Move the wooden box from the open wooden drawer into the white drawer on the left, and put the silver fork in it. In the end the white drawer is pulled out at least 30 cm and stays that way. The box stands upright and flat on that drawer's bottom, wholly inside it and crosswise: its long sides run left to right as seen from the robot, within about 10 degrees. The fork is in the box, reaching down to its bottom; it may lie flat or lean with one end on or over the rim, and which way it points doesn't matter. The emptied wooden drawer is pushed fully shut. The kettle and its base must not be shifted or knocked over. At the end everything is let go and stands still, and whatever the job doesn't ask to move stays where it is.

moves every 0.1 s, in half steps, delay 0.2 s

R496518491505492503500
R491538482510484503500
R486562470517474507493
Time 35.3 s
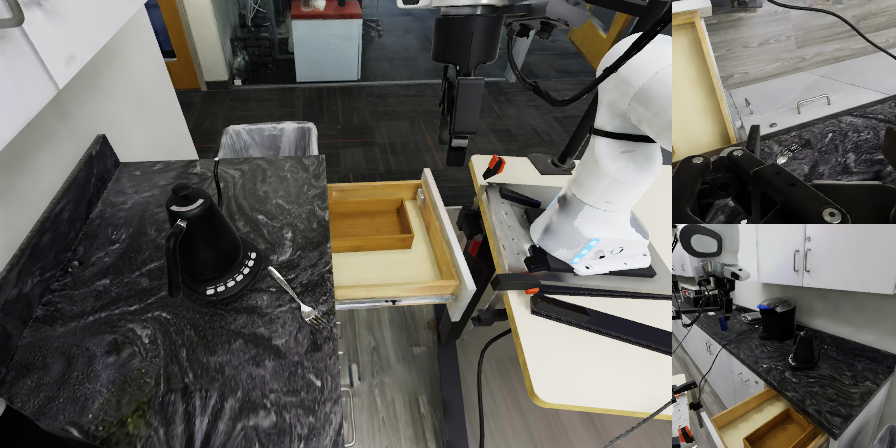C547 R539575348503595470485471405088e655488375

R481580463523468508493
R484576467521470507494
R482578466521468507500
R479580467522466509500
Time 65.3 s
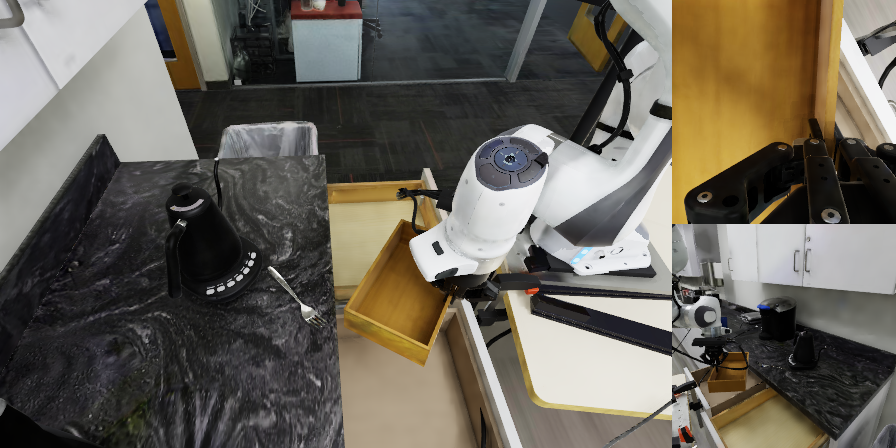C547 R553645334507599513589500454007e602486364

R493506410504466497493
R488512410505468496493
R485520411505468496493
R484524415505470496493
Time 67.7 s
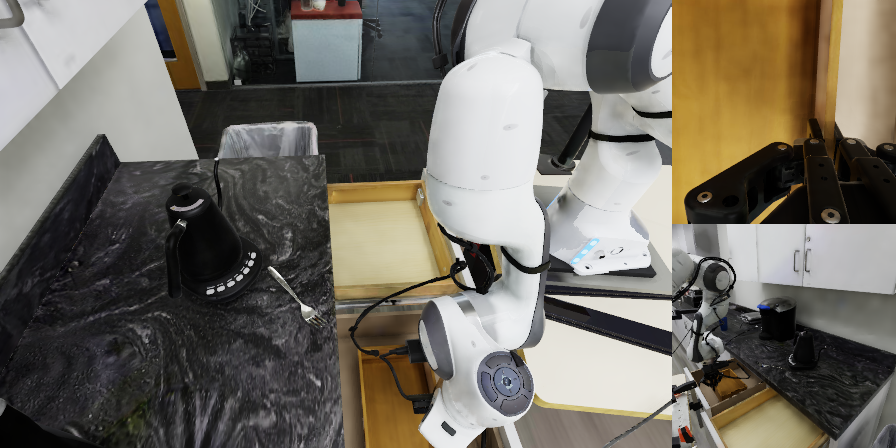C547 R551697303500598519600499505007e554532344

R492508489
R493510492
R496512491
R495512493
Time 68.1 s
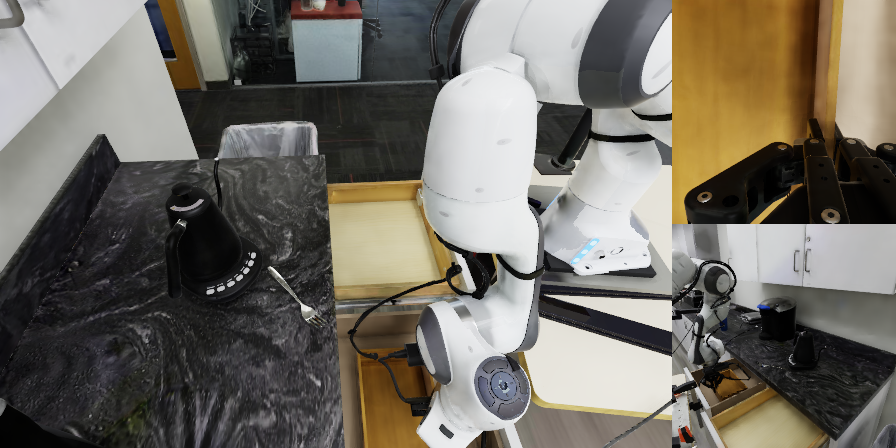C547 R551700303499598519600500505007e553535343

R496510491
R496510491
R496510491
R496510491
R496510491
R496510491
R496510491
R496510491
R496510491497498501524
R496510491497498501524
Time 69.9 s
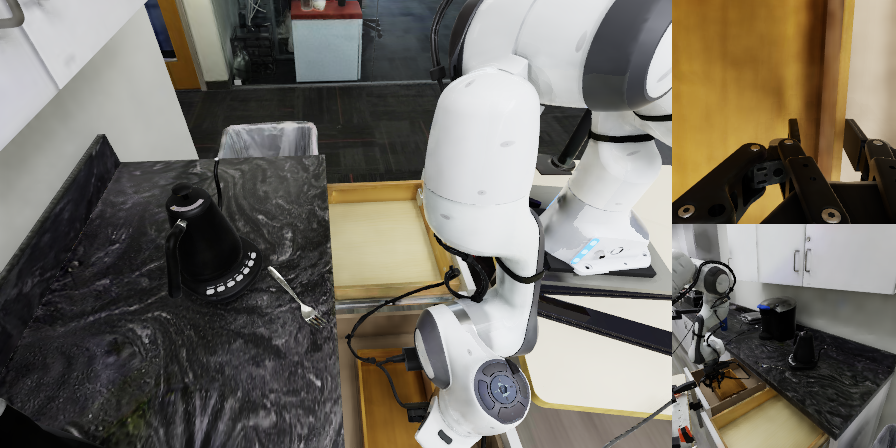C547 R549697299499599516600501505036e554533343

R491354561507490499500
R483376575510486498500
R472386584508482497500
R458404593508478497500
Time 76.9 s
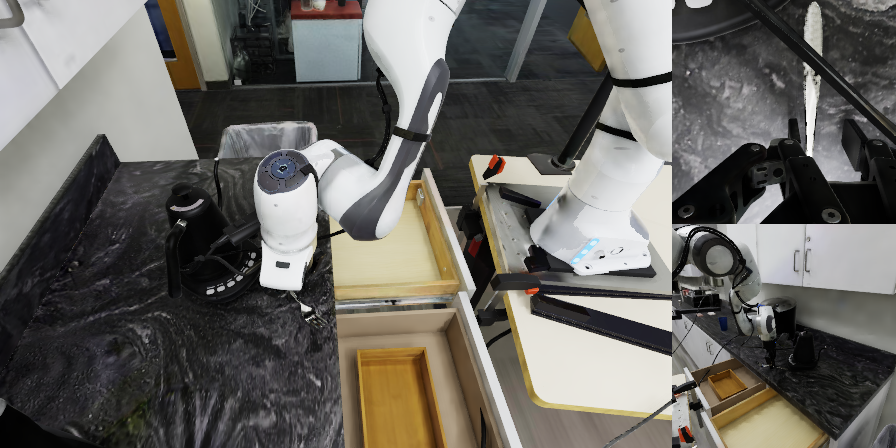C547 R479660349494599512578497563036e558517385

R486522493500500509500
R486522493500500509500
R488524494501500507500
R489526494501502507500
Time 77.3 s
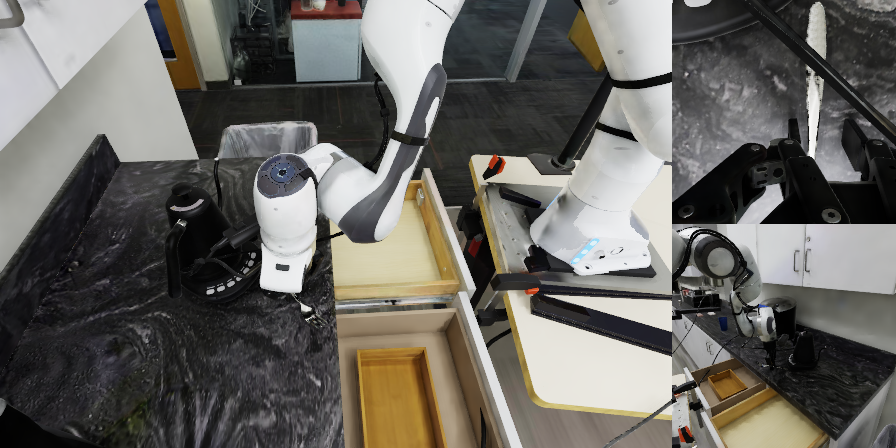C547 R478661349493599512577498564036e557518384

R489530494499502506500
R500500500500500500500
hold
hold
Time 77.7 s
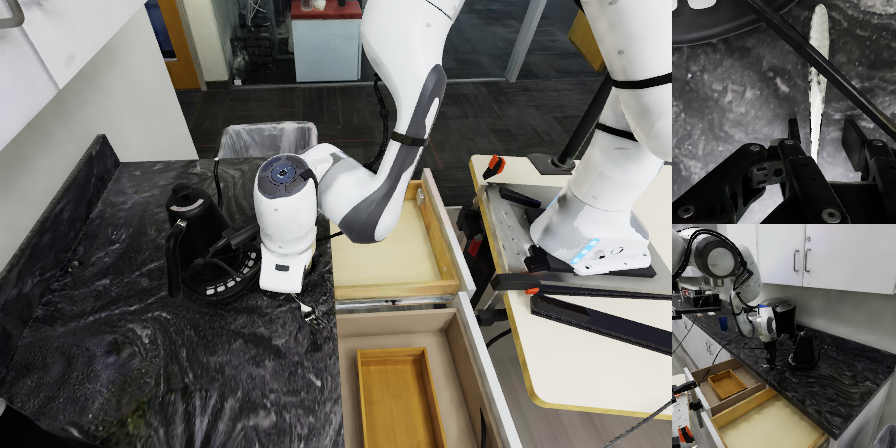C547 R478661349493599512577498564036e557518384

hold
R500500500500500500464
R500502500500500500464
R500502500500500500468
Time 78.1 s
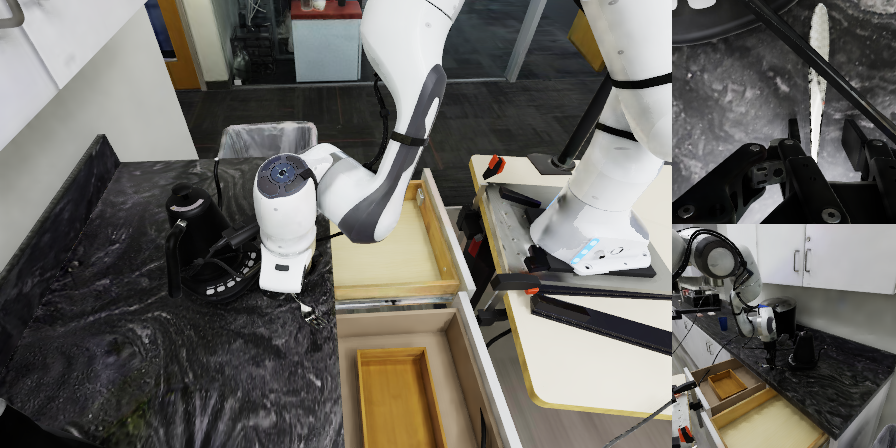C547 R478661349493599512577498564035e557518384

R502504501500500500478
R504504502500500500488
R502504501500500500492
R502492501500500500492
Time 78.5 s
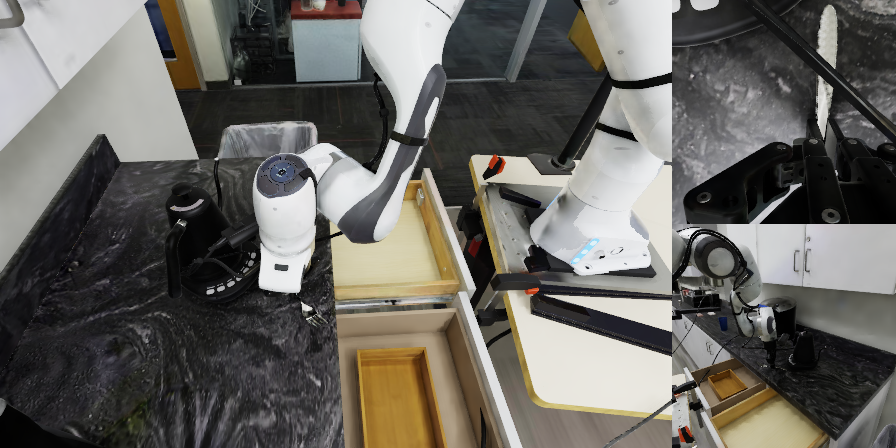C547 R477661349493599512577498564008e557518384

R502480501500500500492
R502460501
R502440501
R504424502
R505416503
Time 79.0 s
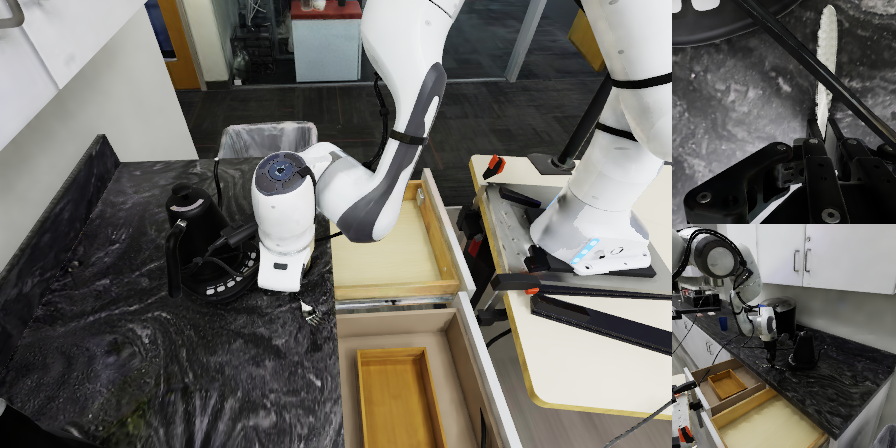C547 R477660349493599511577498564008e557517384

R511420506
R515428506
R517444507
R517456507
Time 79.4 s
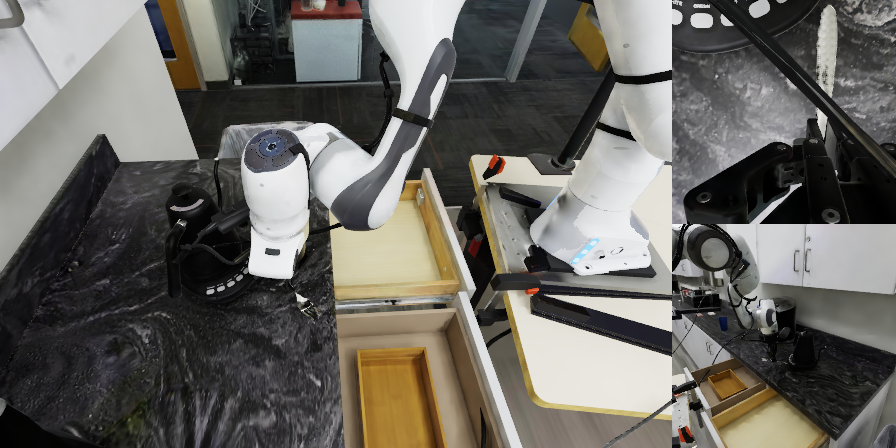C547 R476649348493599511577498564008e561512384

R515470506
R515480506
R513486505
R512488504
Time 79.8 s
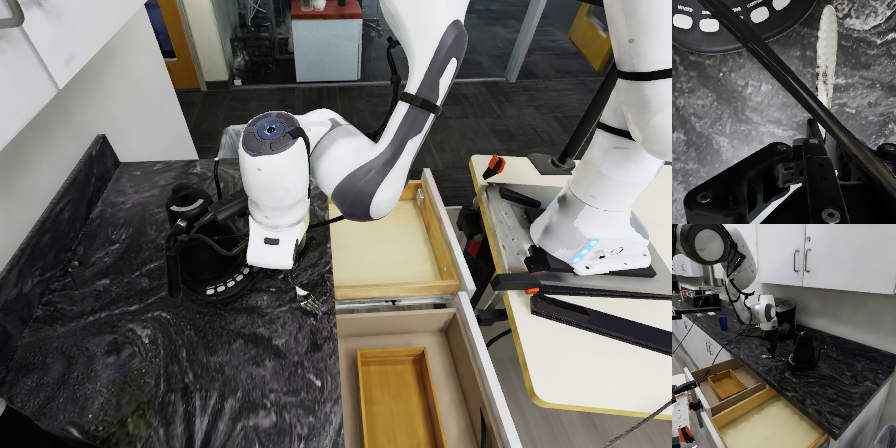C547 R476645349493599511577498564008e564509384

R512486504
R510486503
R510486503
R505488503
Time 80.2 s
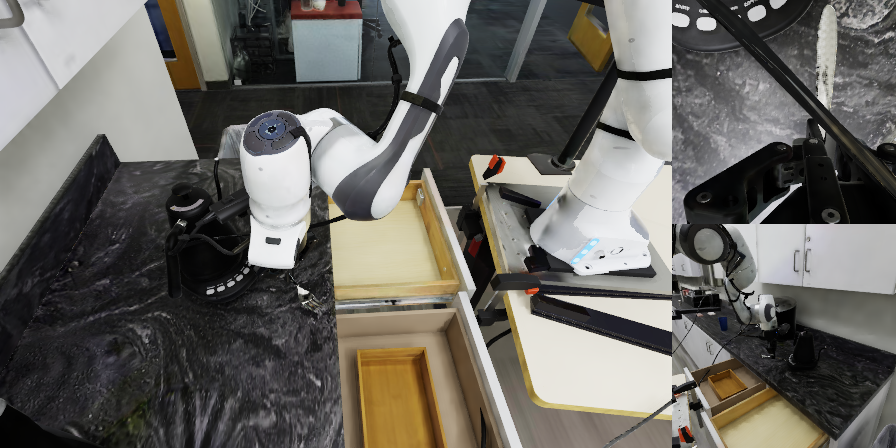C547 R477645349493599511577498564008e564509384

R504494502
hold
hold
hold
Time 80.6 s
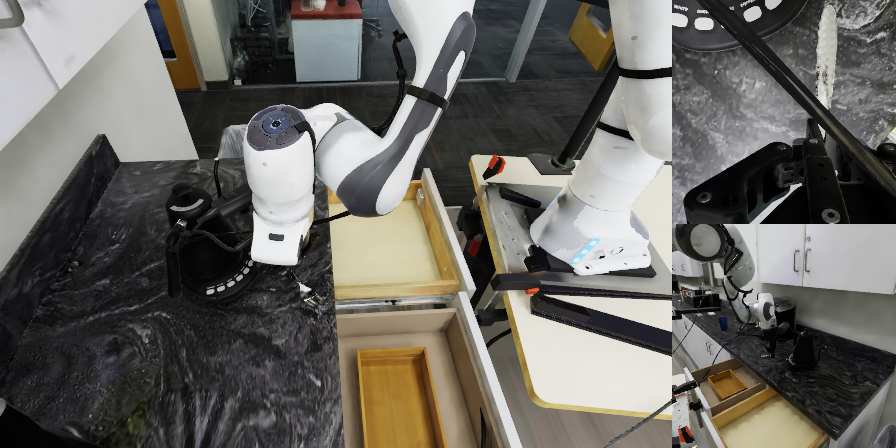C547 R478643349493599512577498564008e565507384

R498502499
R496502498
R496502498
R496502498
R496502498
R496502498
R496502498
R496502498
R496502498
R496502498
R496502498
R496502498
R496502498
R520506479500506500493
R542510459500514500493
R556512448500518500493
R571512438501520503492
R578508437503522504493
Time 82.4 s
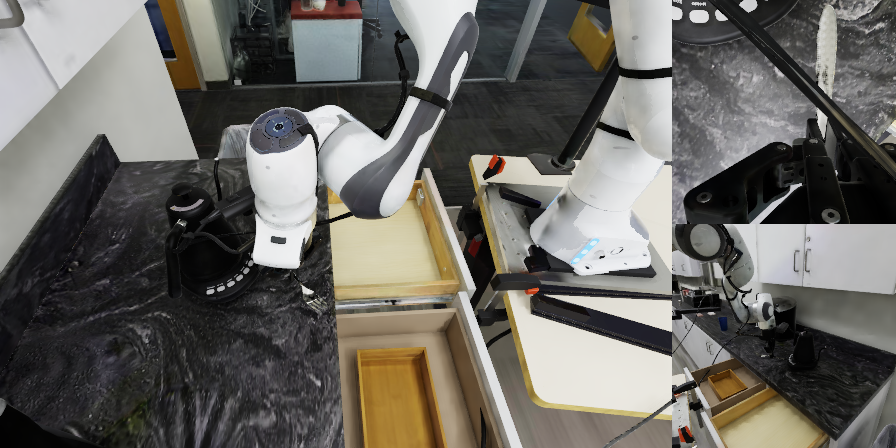C547 R480644347494599512579498562008e566507383

R583502440503522504493
R585498445504524505493
R584496447505524507493
R583496449505524507493
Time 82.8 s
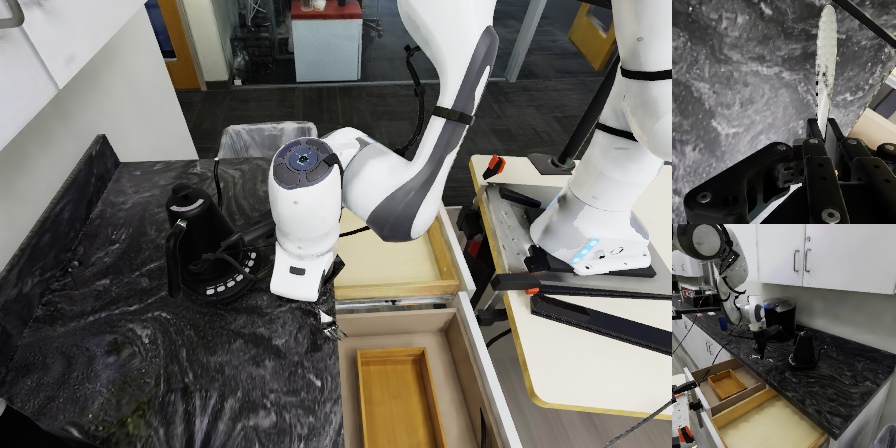C547 R490648336496599511584497554008e566506379

R582496450505524507493
R581496452505524507493
R580496454505524507493
R579498453505524507493
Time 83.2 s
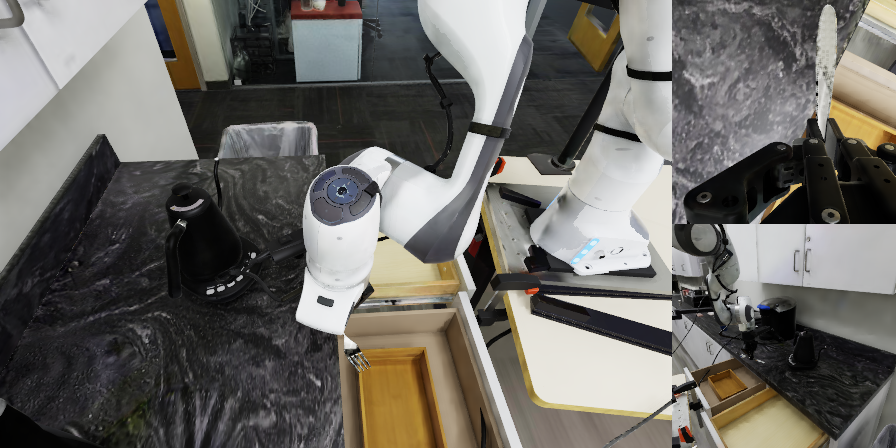C547 R502649326498599512590497544008e568504373

R579498453505526507493
R576498454503526506493
R576502454503524508493
R576506454503524508493
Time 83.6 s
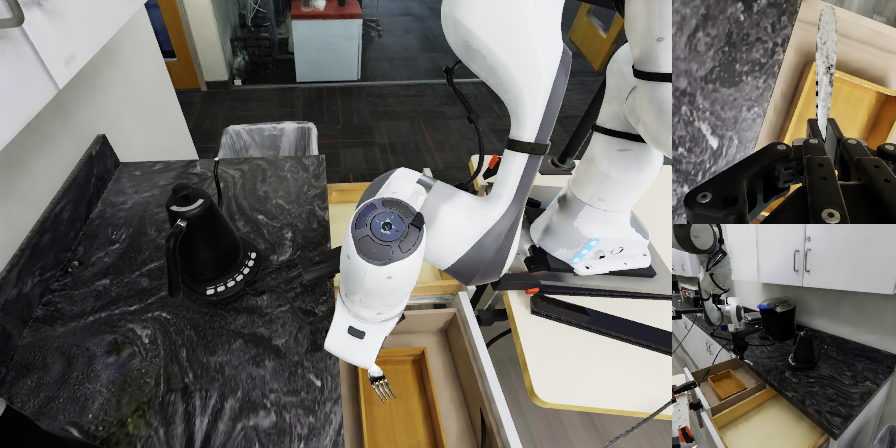C547 R513651316499599513594497534008e570503368

R575510456503524508493
R565530462503522506493
R555548468503518506493
R546562472503516506493
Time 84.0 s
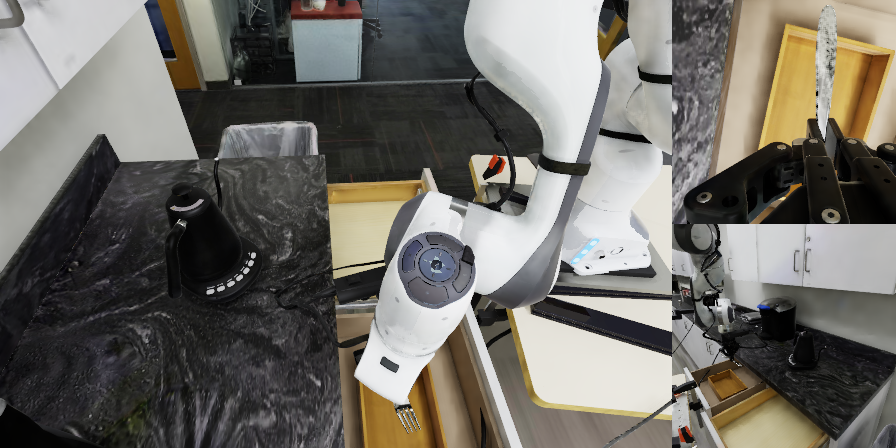C547 R524653308500599514597497523008e570503363

R530584482502510505493
R517596489502508505493
R504604493500504504493
R495608493
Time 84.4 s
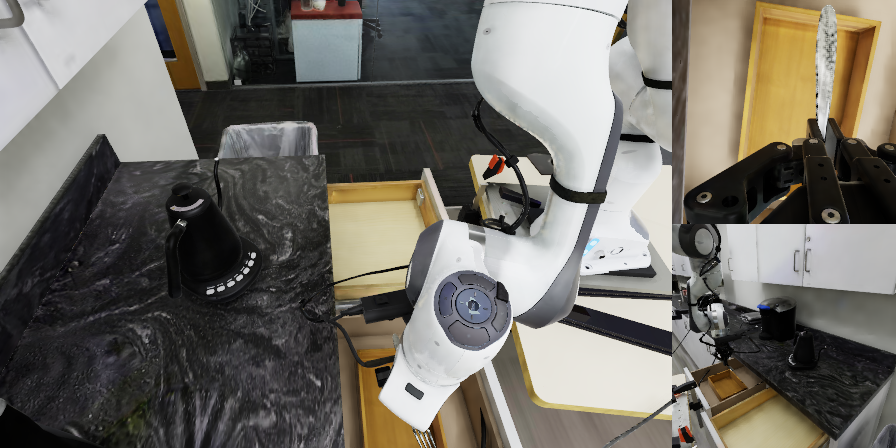C547 R532661304500599515599498516008e568506357

R490610493
R490610493
R489610490
R489610490
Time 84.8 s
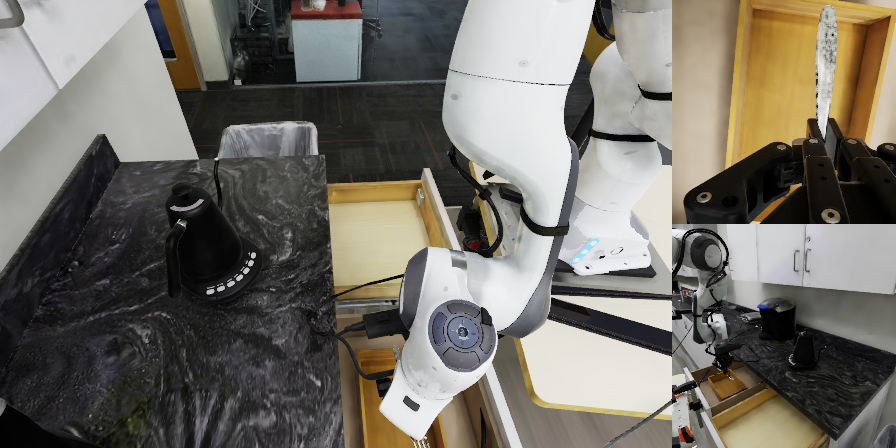C547 R533675304500599515599498515008e561515352

R490604488
R491582491
R491570491501500507493
R490560493501500507493
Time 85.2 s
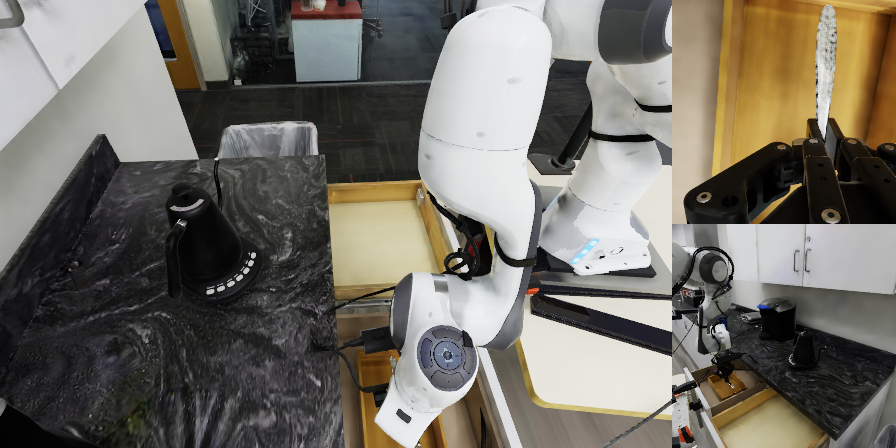C547 R533690304501599515599497514008e556526347

R490552493501500507493
R490546493
R492540494
R493534496
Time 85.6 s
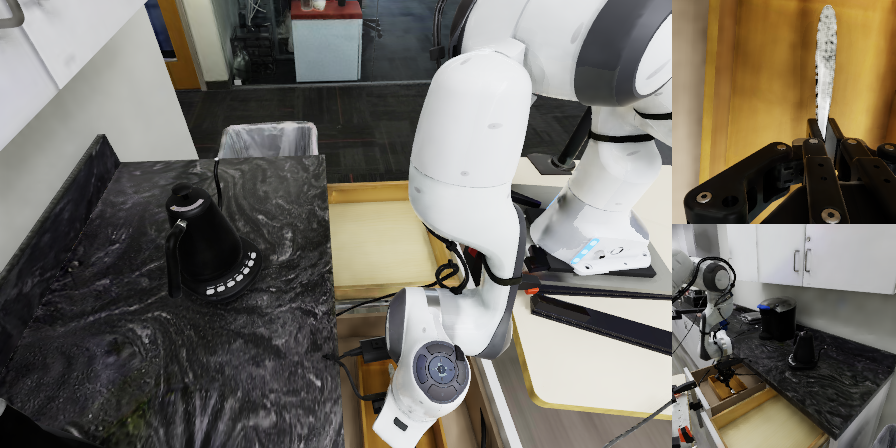C547 R533698304500599516599498514008e553534344

R493530496
R495524497
R495522497
R495524497
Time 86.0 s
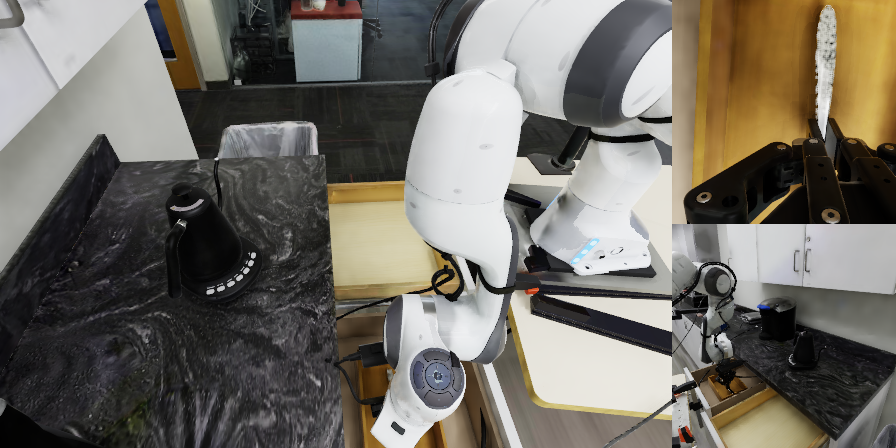C547 R533702303500599516599498514008e553537342

R495524497
R497520496
R497514496
R497510496
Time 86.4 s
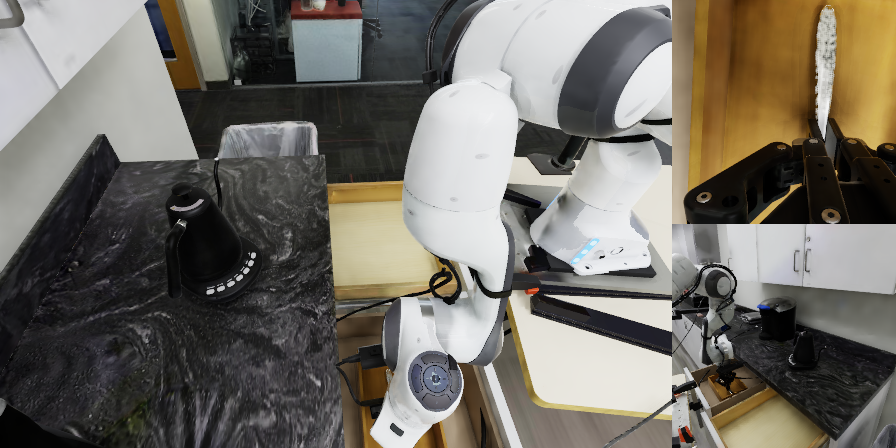C547 R532704303500599516599498514008e552539342

R496508498
R498508499
R498508499
R498508499
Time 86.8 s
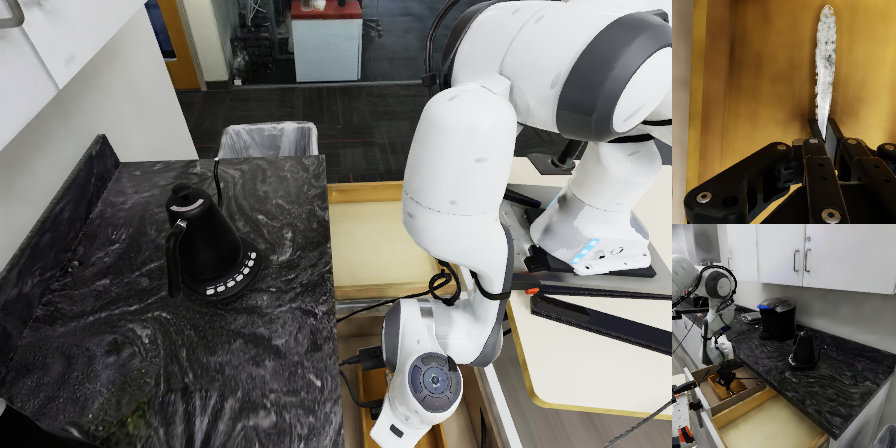C547 R532705303500599515599498514008e552540341

R499506502
R499506502500500500519
R499506502500500500519
R500506500500500500521
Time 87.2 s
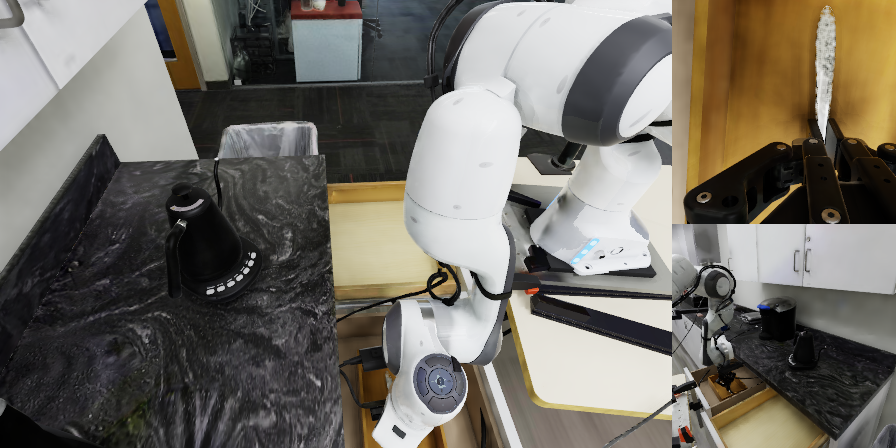C547 R532705303498599516599500514008e553540340

R499506502500500500512
R499480506
R501452512
R501408519
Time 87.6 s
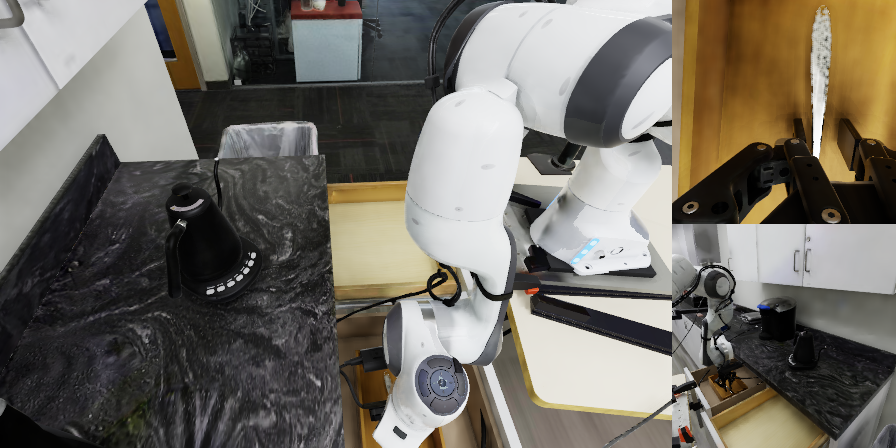C547 R532705303497599516599500514029e553540340

R504364527
R512328542
R517354545
R525350560505500494500
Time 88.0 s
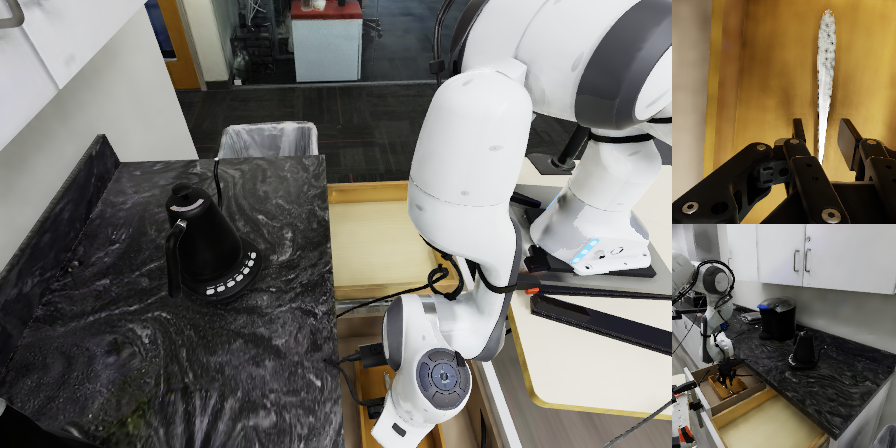C547 R530698302496599514599502514030e554534342

R534370581504506493500
R539378597505510491500
R541404616504514493495
R541424625504518493495
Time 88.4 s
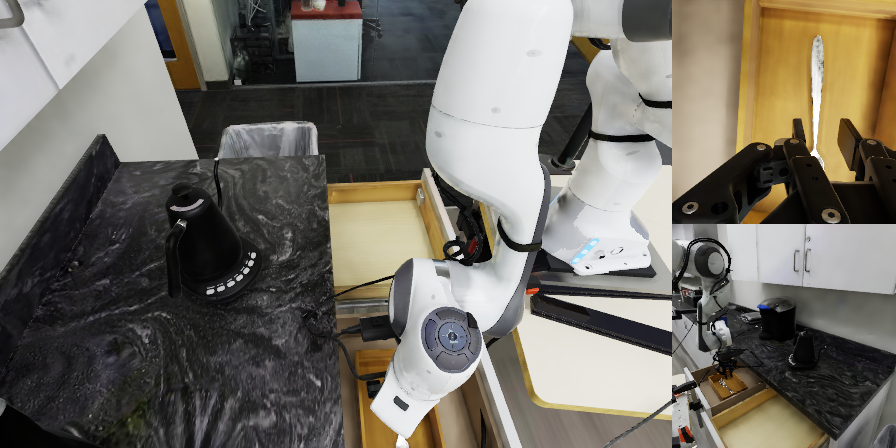C547 R530681306496599513599503511030e559519349

R542442619502518492500
R543456613499520493500
R541464612498520495500
R538470608498520495500
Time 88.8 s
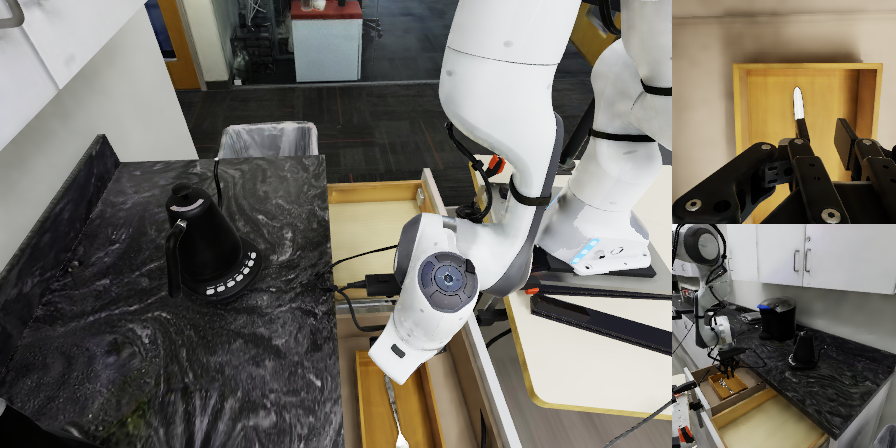C547 R532673321499599514600501501025e564510358

R537472607498522495494
R535470606497524496494
R534470603496524495500
R536470604496524495500
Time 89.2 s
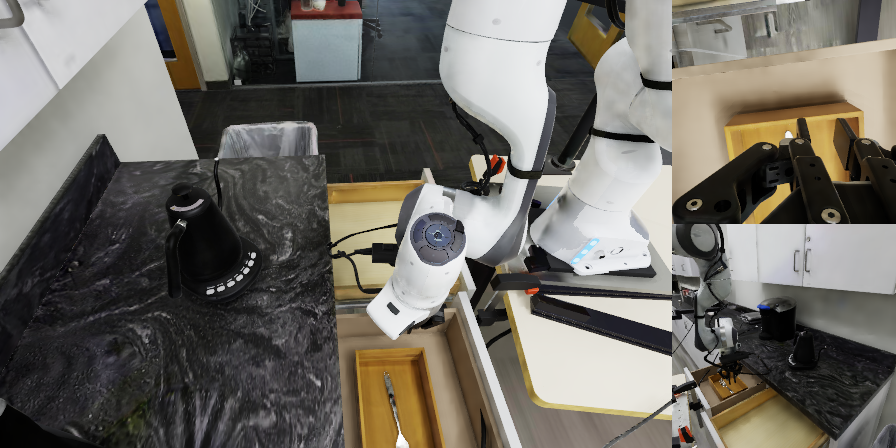C547 R535672336502599514599499489021e566506364

R536470604496524495500
R536472600497522496500
R536472600497522496495
R536472600496522498495
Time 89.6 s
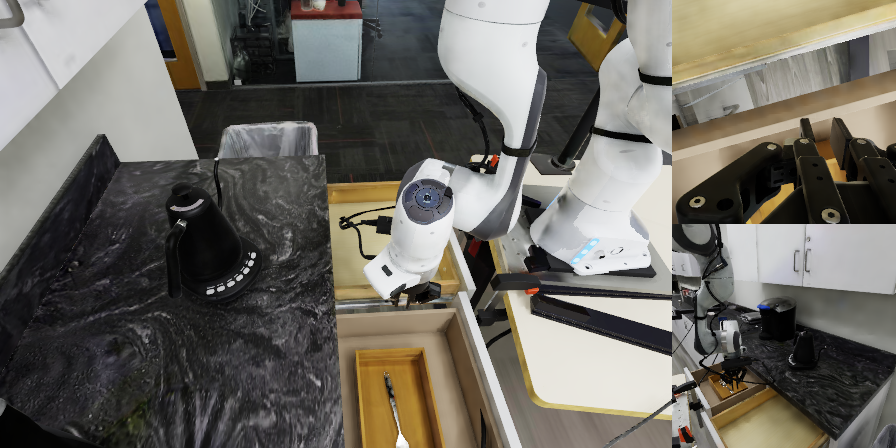C547 R537671350505599512597498476019e567504370

R535472597495520497500
R537472598495520497500
R537474598495522497500
R536474595496520498500
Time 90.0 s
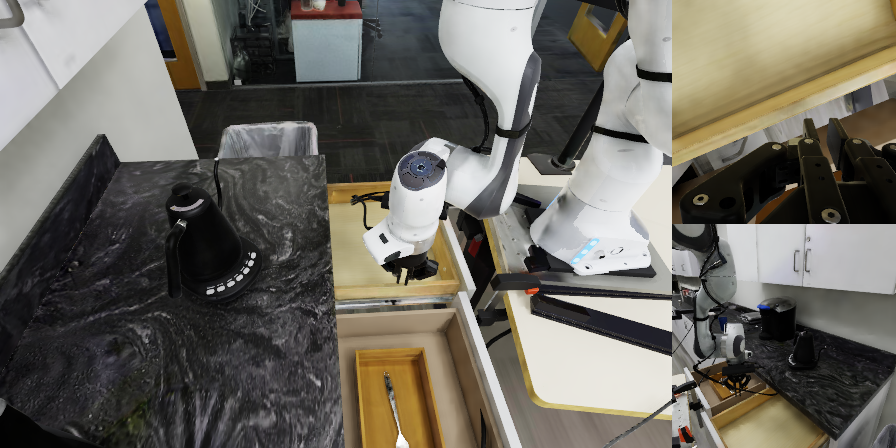C547 R539670364508599510593497464014e569503377

R537474594496522498494
R539476595497522496494
R539476590495522497500
R540476591495522497500
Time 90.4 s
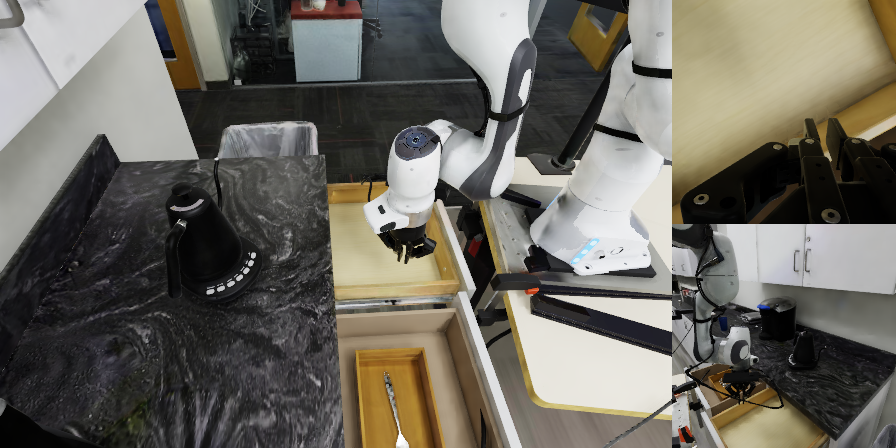C547 R541670379509599509588496452010e571502384

R542476592495522497500
R542478588496520498500
R544478584496520498500
R547478583496522498500
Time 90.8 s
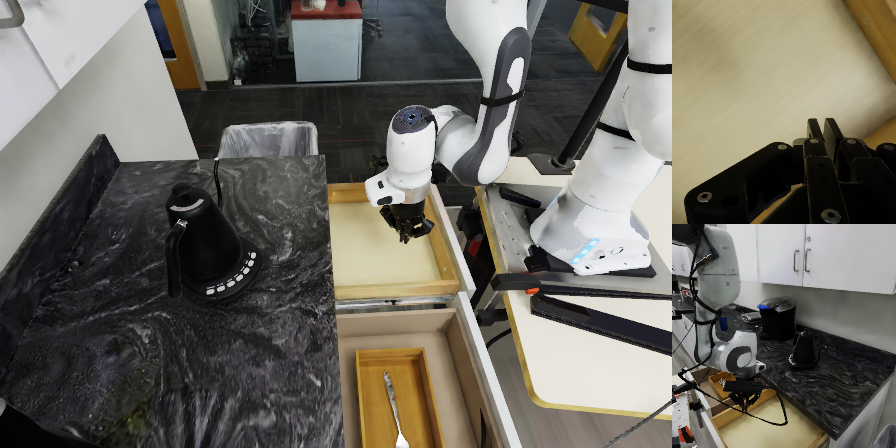C547 R543669394511599506581494441007e574501392

R548478581496522498500
R551480583496522498494
R555480585497522496494
R555482581497522496500
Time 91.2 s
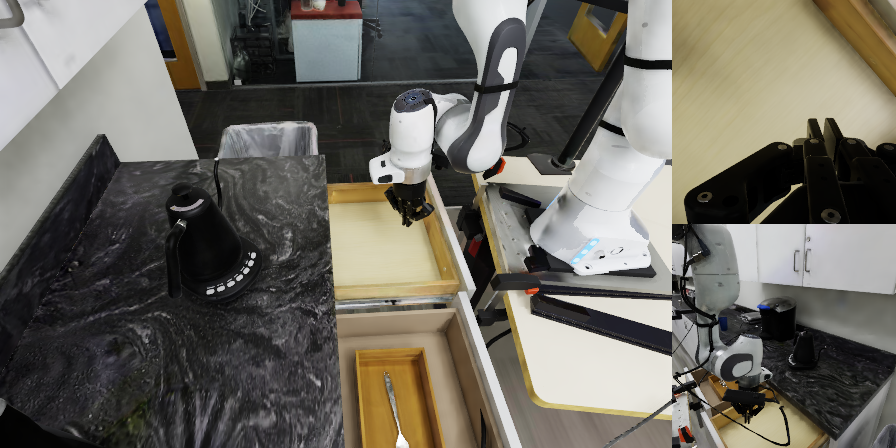C547 R547669407512599504573494432007e578501399

R557484582499522497500
R558484582499522497500
R555486581499522497500
R559488578499522497499
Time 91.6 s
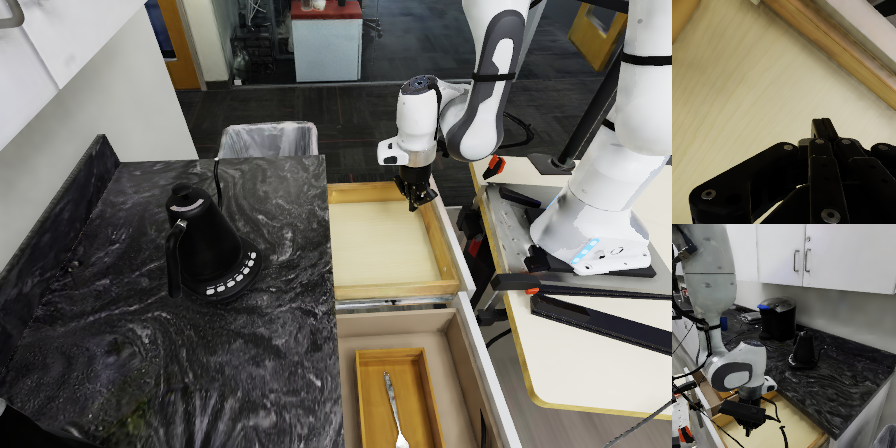C547 R553669420513599502563494423001e582501405

R563490578499524497499
R566492573500522496499
R568496572500522496499
R569500570500522496499
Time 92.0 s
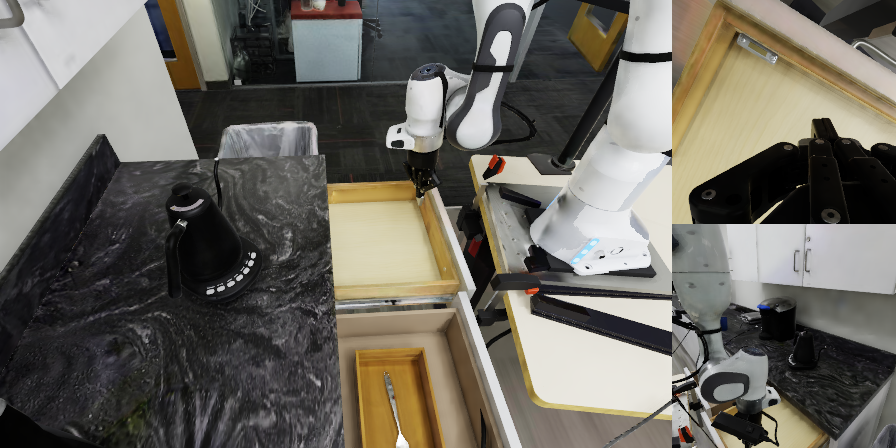C547 R560668433513599502552495415001e586501410

R567502567499522497499
R565504561499520497499
R558504553496518498499
R550504542496516498499
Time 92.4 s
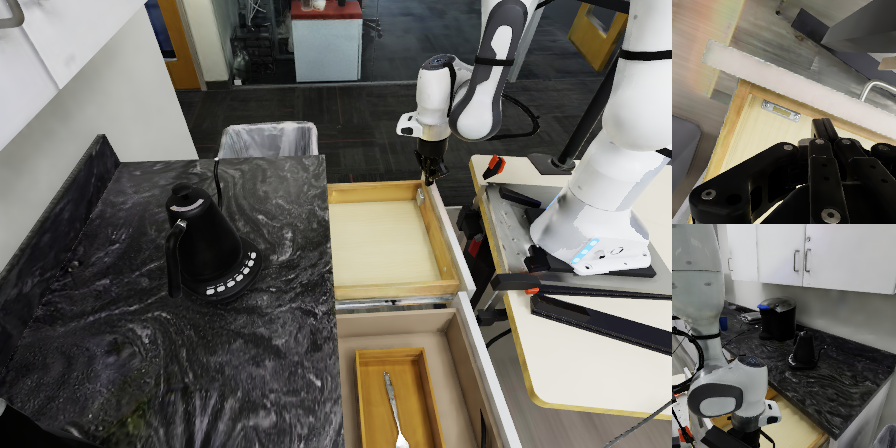C547 R568668445514599503540497409001e590501413

R541504533496512498499
R535504523496510498499
R530504516496506498499
R525502508496504500499
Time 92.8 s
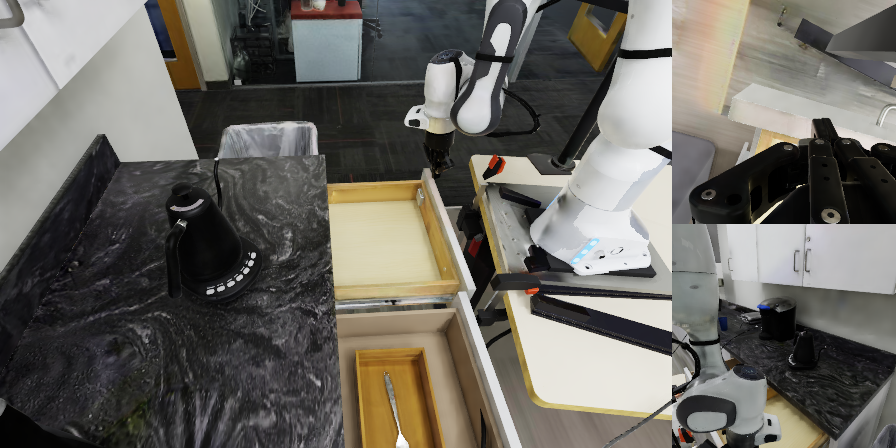C547 R574668452515599503532498405001e592502417

R523502508
R523500508496504500499
R525500508496504500499
R525500508496504500499
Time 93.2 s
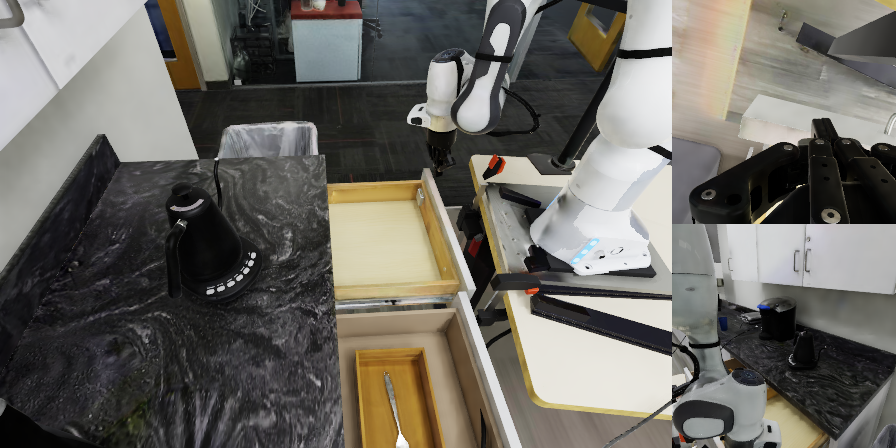C547 R576669455515599503529498404001e593503418

R523500508
R519500503
R517500498
R514500494
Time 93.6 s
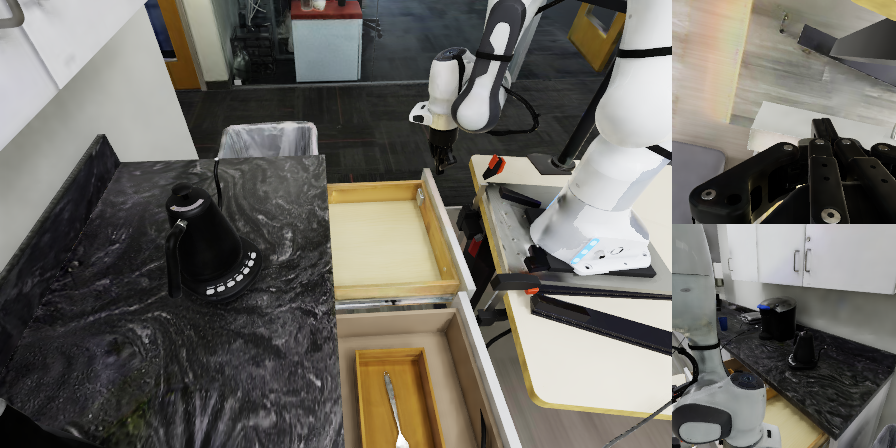C547 R578669457515599503526499404001e593503419

R513500493
R513498493
R509498491
R506498489
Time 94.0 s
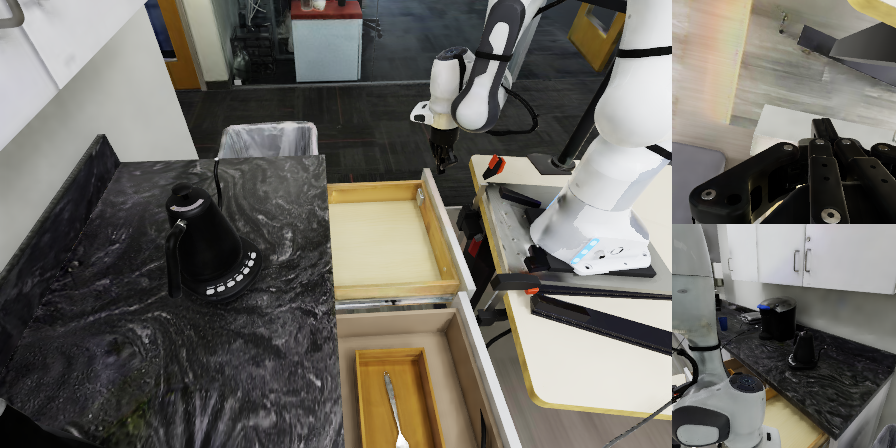C547 R579669458515599502526498403001e594503420

R503496490
R502496492
R500496496
R501494498
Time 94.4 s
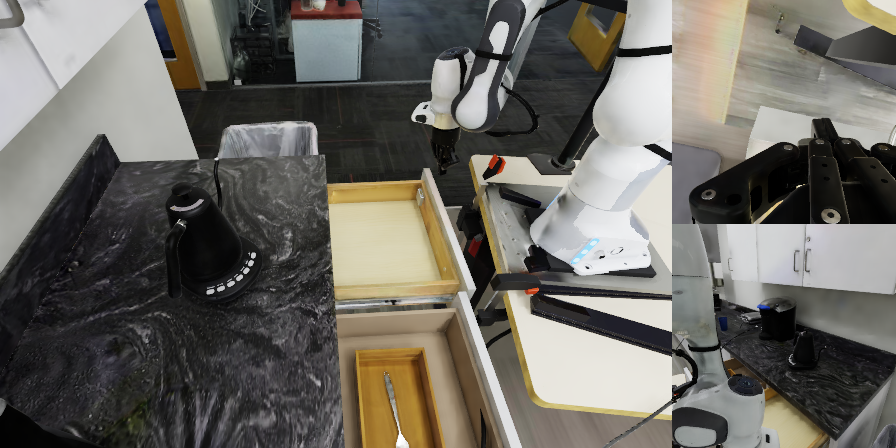C547 R580670457515599501527497404001e595503420

R502494501
R502494501
R502494501
R502494501
R502496501
hold
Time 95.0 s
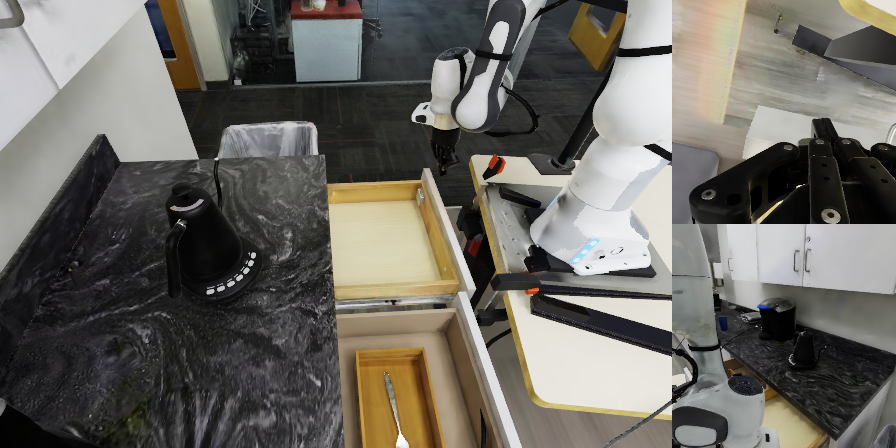C547 R580669457515599501527496404001e595503420

hold
hold
hold
R504526502502508501499
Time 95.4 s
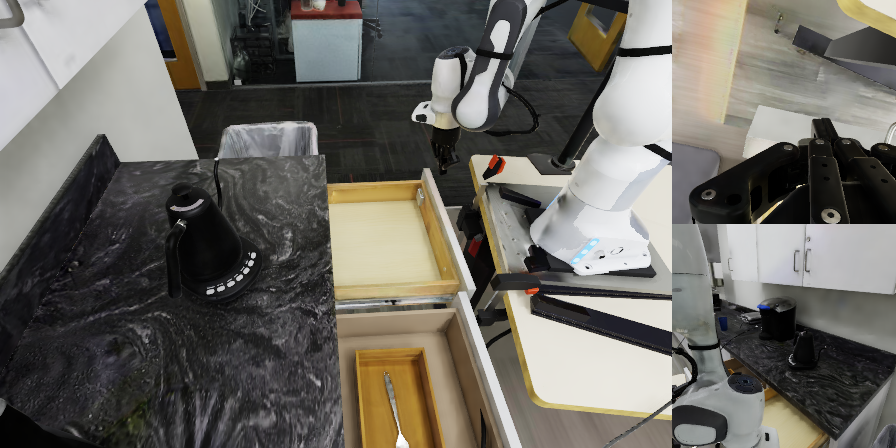C547 R580669457515599501527497404001e595503420

R506552501501512503499
R508582502502520505499
R501608503504524509499
R495596506503518506499
R477580509503518506499
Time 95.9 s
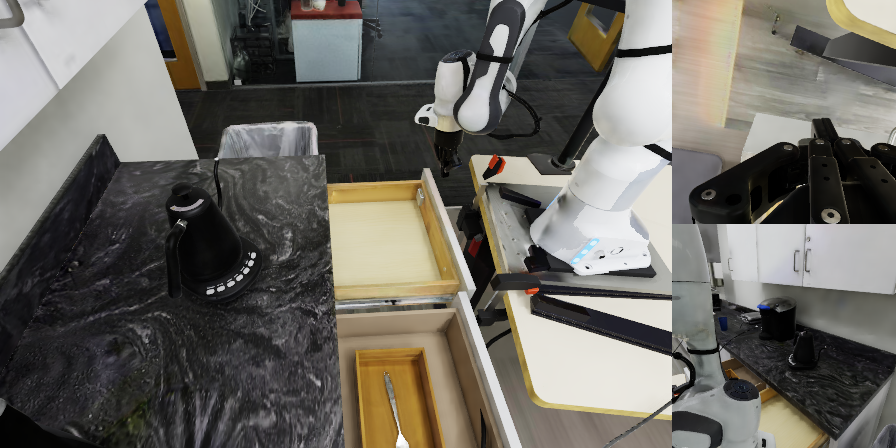C547 R583674456514599500520497402001e593506423

R460562513505518507499
R446542512506518510499
R441532510506518510499
R421526504506514514499
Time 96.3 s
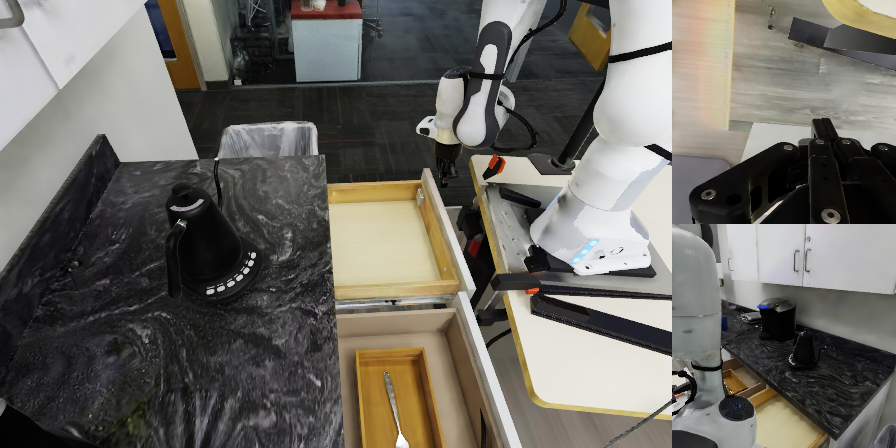C547 R582681456512599499513497401001e590513428

R404522502506512519499
R419522500505510516499
R399522499507506522499
R386522499507506526499
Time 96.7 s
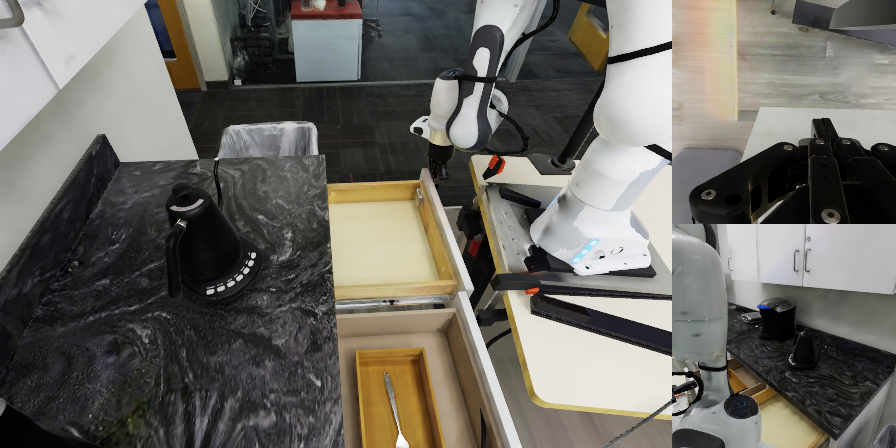C547 R575682456507600500507500400001e589514428

R374522500508506529499
R364520497508506531499
R360520497508506531499
R361520498508506531499
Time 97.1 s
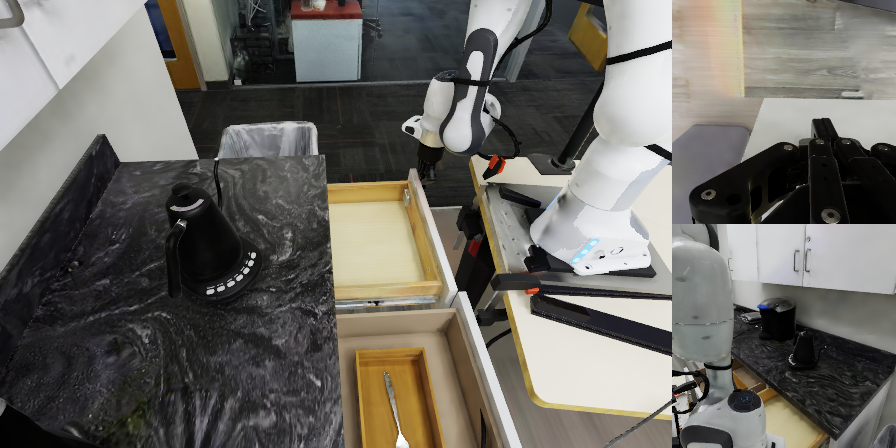C547 R564682456498600503506503400001e587516429

R360520497508504531499
R359518498508504531499
R360518497508506531499
R359518498508506531499
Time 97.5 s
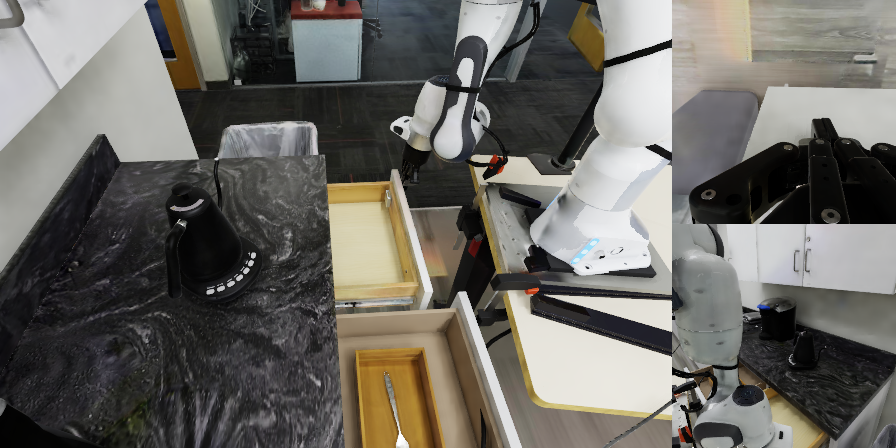C547 R548682455485599506504507400001e584520429

R357518497508506531499
R359516498508506531499
R357516497507506533499
R357516497507506533499
